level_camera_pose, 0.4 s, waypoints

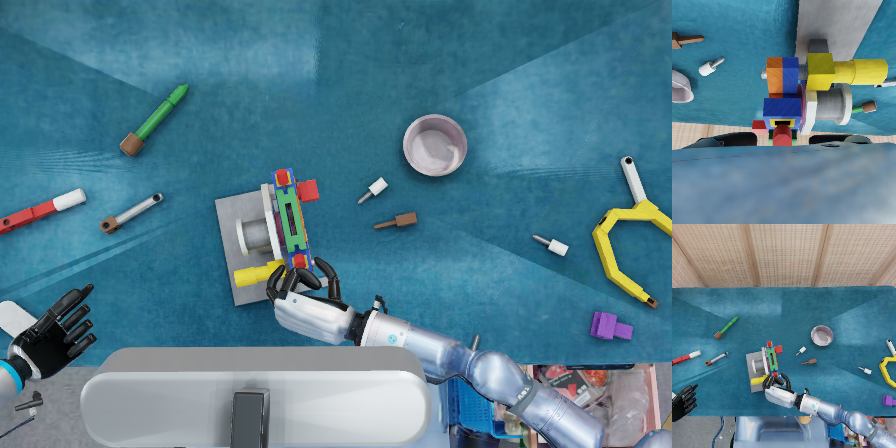R -53 953 95, -14 71 69, -98 0 -21, 43, tips -18 90 122, -34 121 144, -35 76 91, -47 74 74, -61 70 60. L -379 990 60, 43 -19 88, -1 98 22, 45, tips 11 91 125, 30 123 148, 31 83 91, 43 84 73, 56 79 58. Camera 1152, 0 99 16, 100 0 0
R487738274486571569402500479043t500500500i500500500m500500500r500500500l500500500 L405747265543481588499598522045t500500500i500500500m500500500r500500500l500500500

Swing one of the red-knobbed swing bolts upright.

R486739275485571568402500479000t504506488i502485494 L405747265544481588499598522051i500499500
